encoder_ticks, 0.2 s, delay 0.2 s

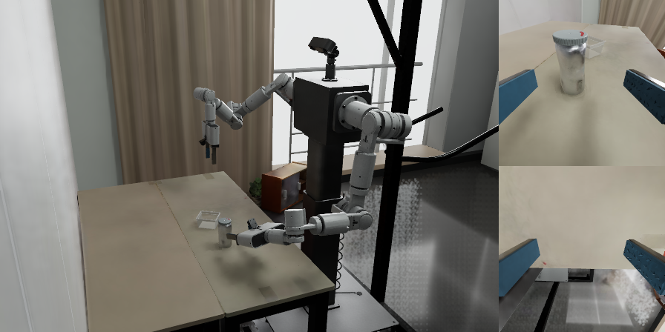R joints -49 57 78 -102 47 132 20, 409 -413 185, 2 1 -100, 4 -100 -1, 94. L joints -98 -87 90 -87 -72 75 79, 464 195 90, 29 -90 -32, -95 -32 2, 94. Camera 946 1615 908, -32 -88 -34, -94 34 0
1493,2700,2941,889,2583,3546,2281,94,933,1055,3069,1064,1232,2897,2944,94

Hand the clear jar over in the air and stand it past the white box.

1493,2700,2941,889,2583,3546,2281,94,944,1049,3058,1071,1230,2886,2970,94
